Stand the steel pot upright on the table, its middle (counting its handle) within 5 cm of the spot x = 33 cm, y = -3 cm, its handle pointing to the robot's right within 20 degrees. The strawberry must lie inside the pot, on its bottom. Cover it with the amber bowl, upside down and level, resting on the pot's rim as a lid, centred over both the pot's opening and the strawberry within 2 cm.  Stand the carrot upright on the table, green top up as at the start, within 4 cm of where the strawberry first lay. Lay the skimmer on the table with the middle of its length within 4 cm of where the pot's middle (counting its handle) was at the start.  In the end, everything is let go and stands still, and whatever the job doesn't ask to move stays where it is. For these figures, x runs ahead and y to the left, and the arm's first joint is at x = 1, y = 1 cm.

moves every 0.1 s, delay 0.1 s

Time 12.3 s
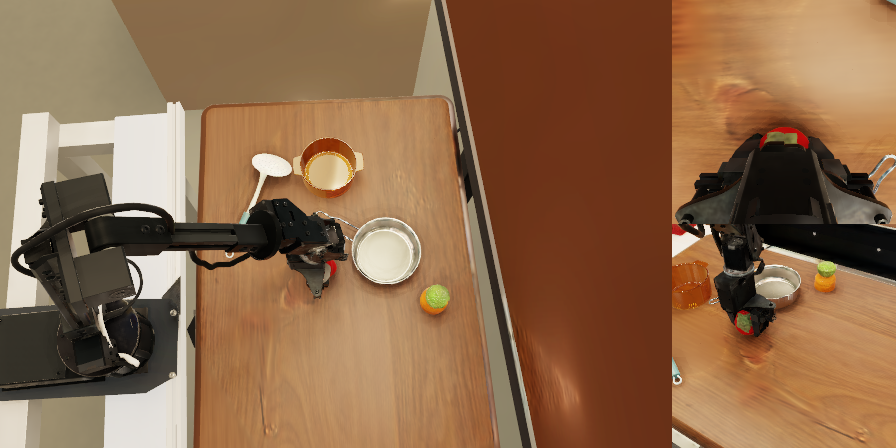C572 R495703302499600502501502400036

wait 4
R497489498
R493479497
R495478497
R499481498
R502488499
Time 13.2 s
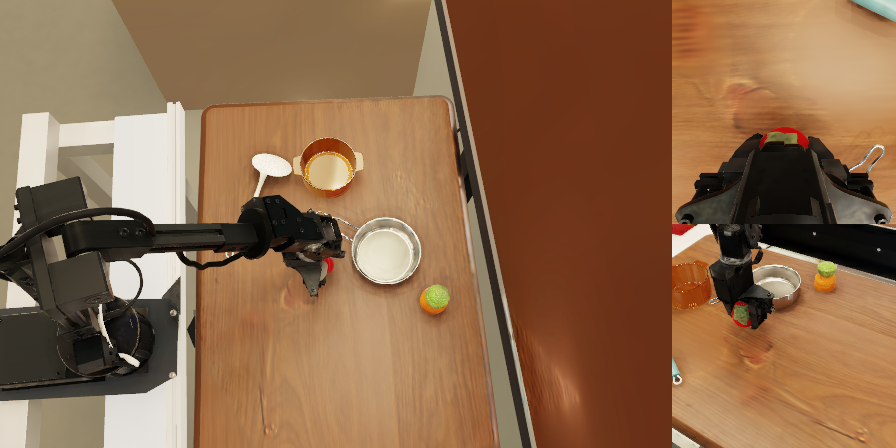C572 R494698301499600503501503400036

R507490500500499500490
R523493503499497500490
R538496506499496500490
R544500509499497501490
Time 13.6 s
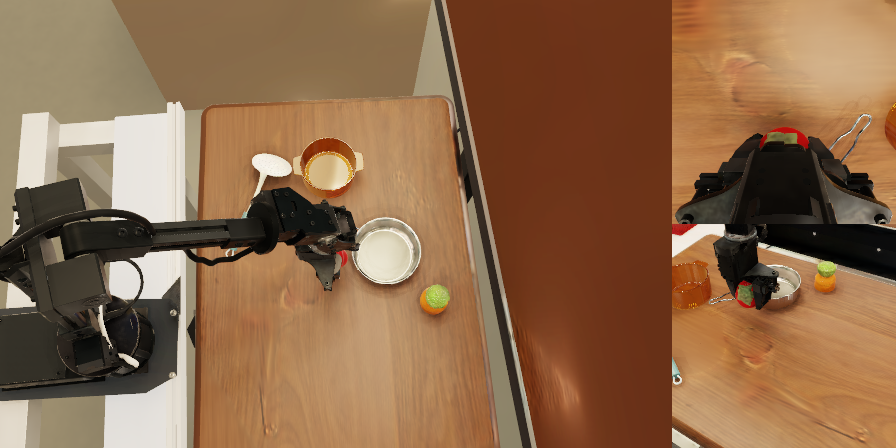C572 R501693303502600504502504400036

R541504510498497503490
R532504509498497502490
R523504506
R510503502
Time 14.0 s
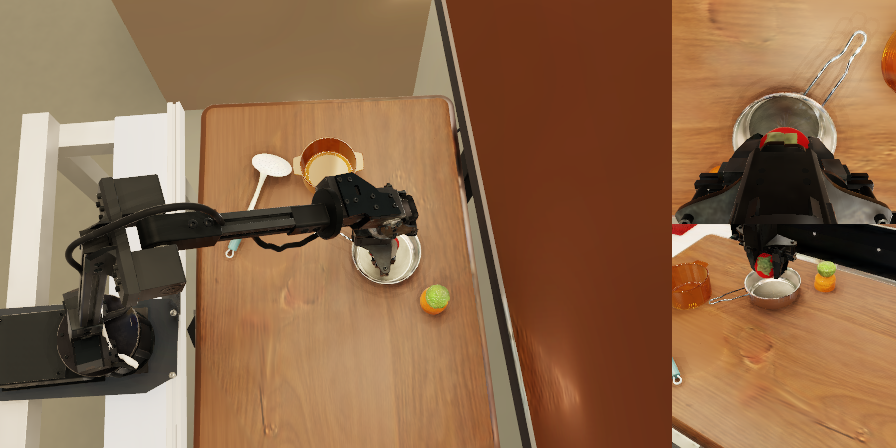C572 R517693308501600503505503400036

R501502500
R498501498
R498500499
R498500499
R498501498
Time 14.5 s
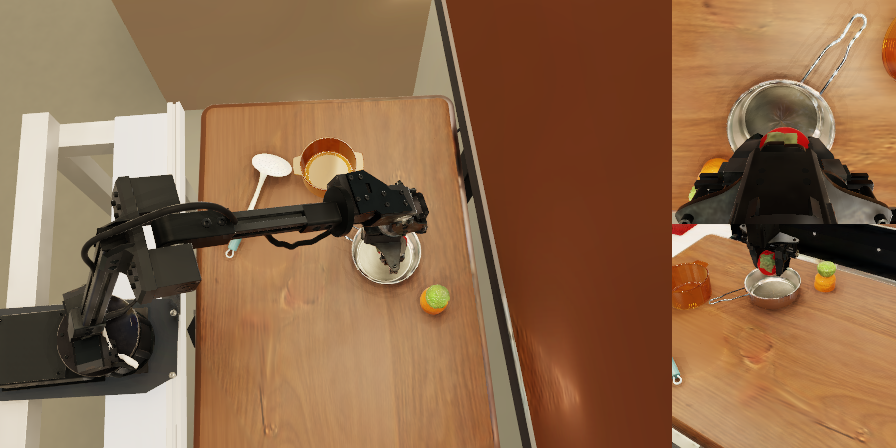C572 R518693308500600503506503400036

hold
hold
hold
R499510501
R498519503501499500490
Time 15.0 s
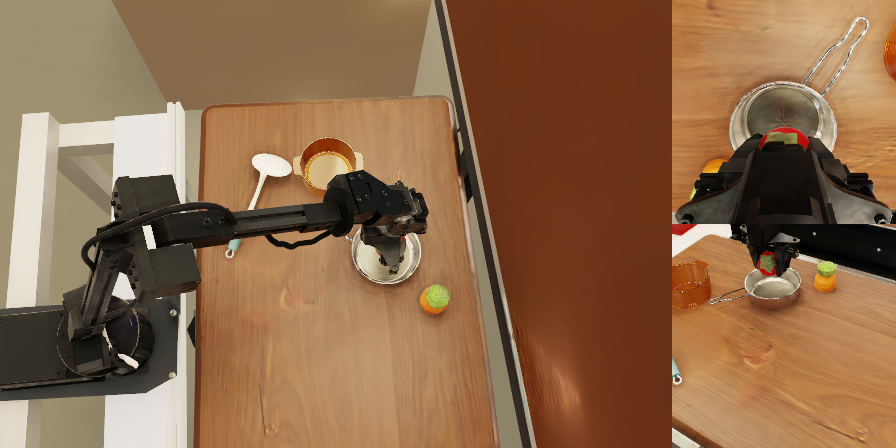C572 R518694307499600502506502400036

R498522504
R496521504
R497515504
R498511503
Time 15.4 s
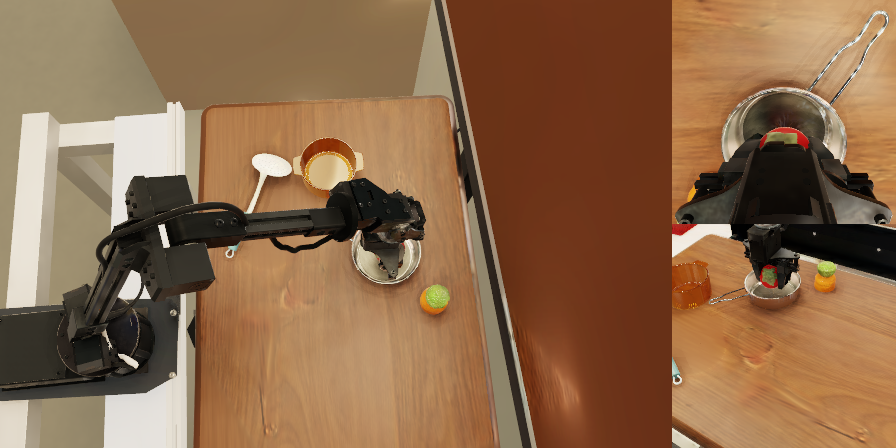C572 R518701307500600502507502400036

R500506502
R499503501
R499502501
R500501502
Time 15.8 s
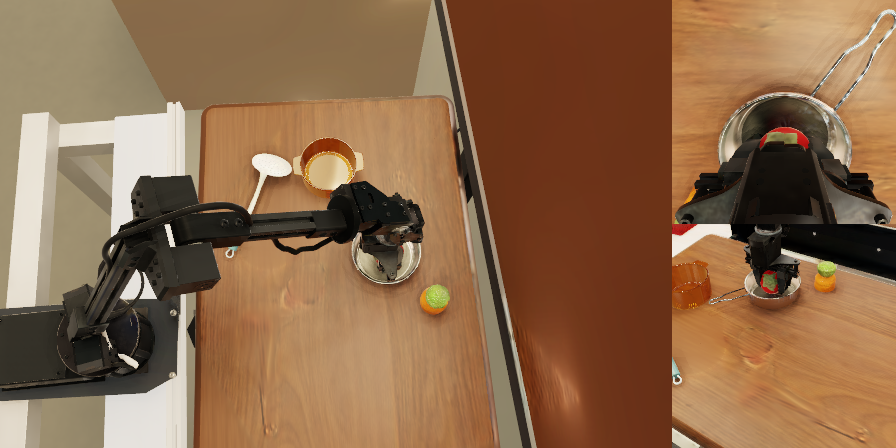C572 R518702307499600502507502400036

R500502502
R500501502
hold
hold
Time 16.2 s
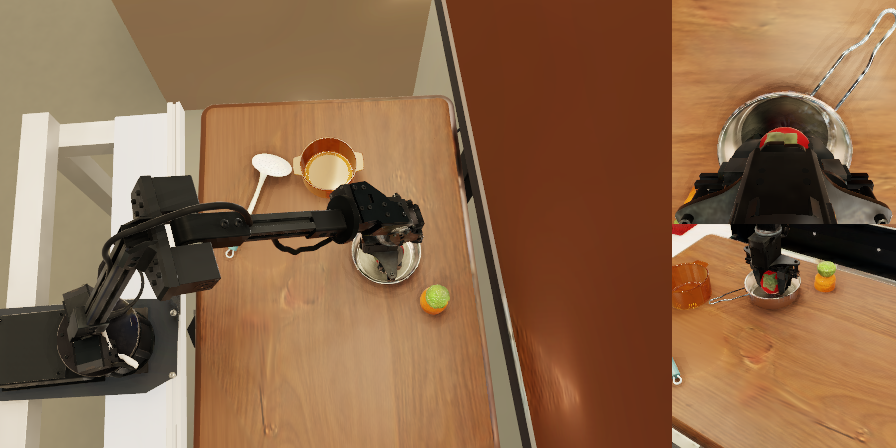C572 R518702307500600502507502400036

hold
R500500501500500501514
R500500501500500501514
R499500501500499500512
hold
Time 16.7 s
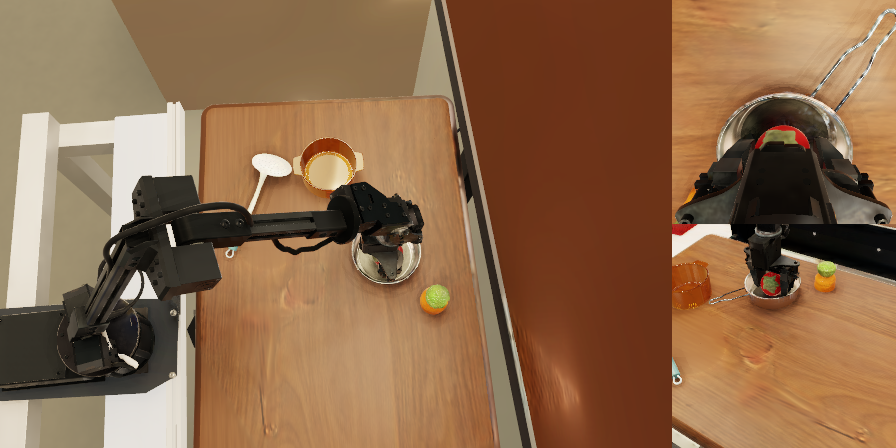C572 R518703307500600502506502400049

hold
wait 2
R499490500
R499479501
R496479501500502501500
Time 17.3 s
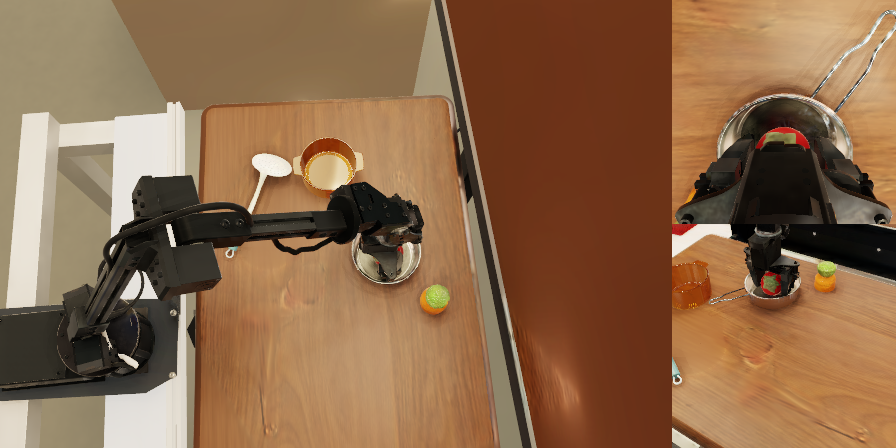C572 R517701307497600502506502400049

R494480503501505499500
R482484506501515499500
R471486509501524499500
R466490512500527499500
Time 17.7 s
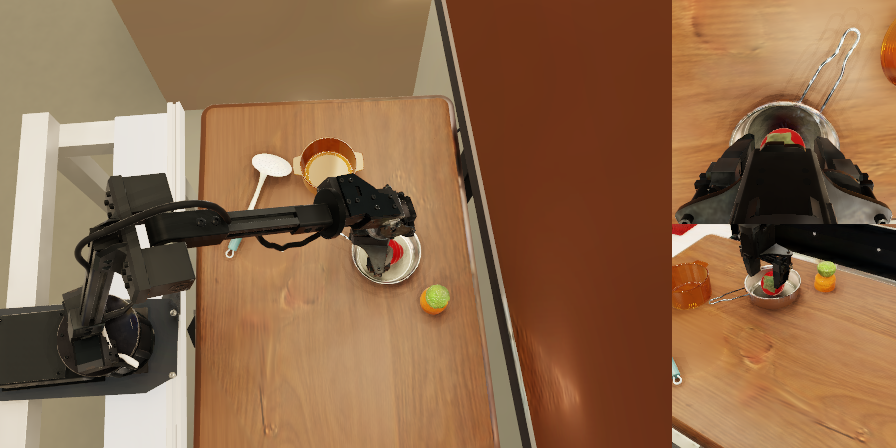C572 R511695308498600502485502401049

R468492514501528499500
R479495512501517499500
R490497510500507499500
R498498508500505498500
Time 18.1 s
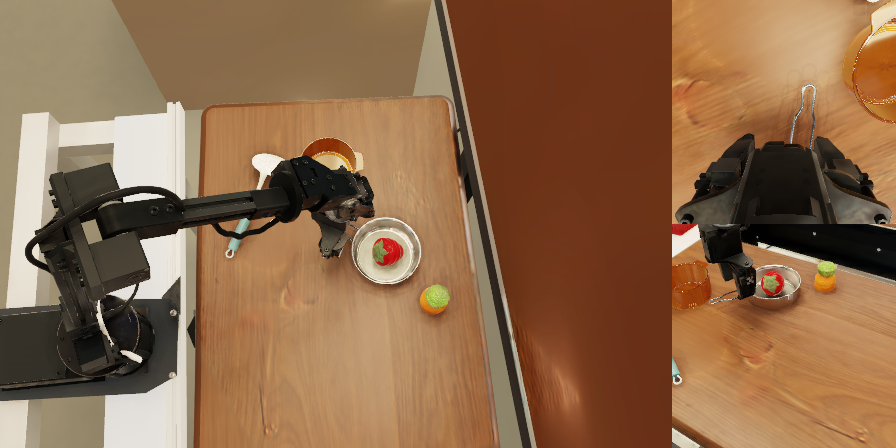C572 R503693312499600502457501410049

R501499507500503499500
R505499508500504499500
R510499509500506499500
R508498506501503499500
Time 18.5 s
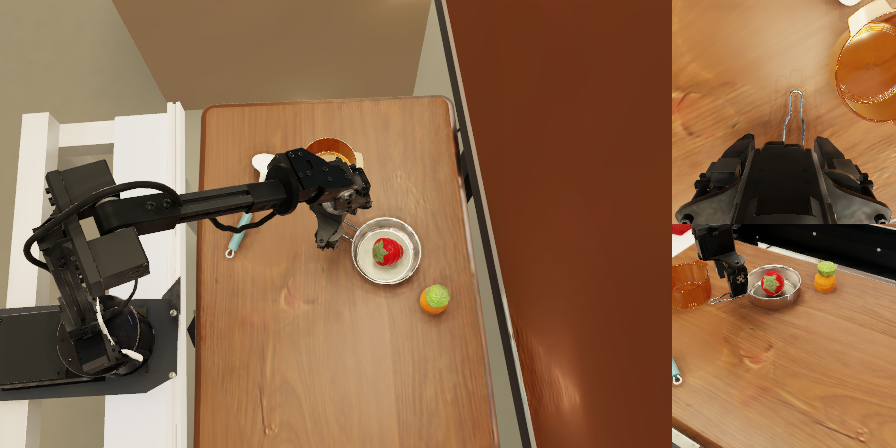C572 R504692315501600503451503413049

R503500502
hold
hold
R500509500499501501489
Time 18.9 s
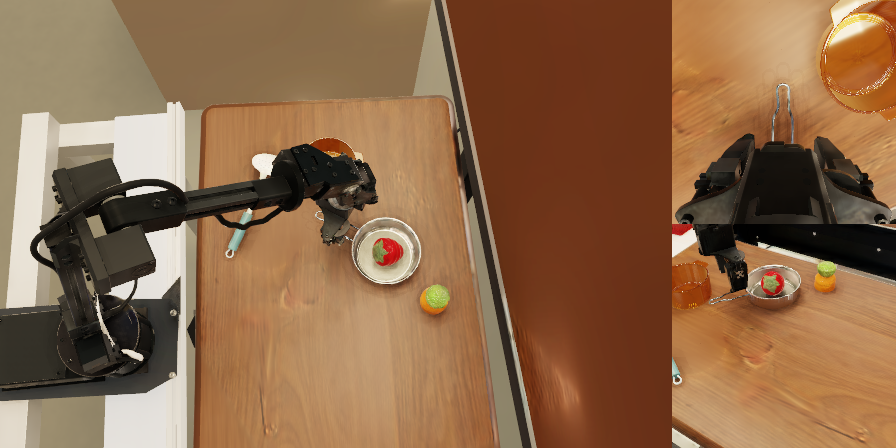C572 R505693315501600503451503413049

R500519500499501501489
R499522499499500501493
R499519499
R498515499
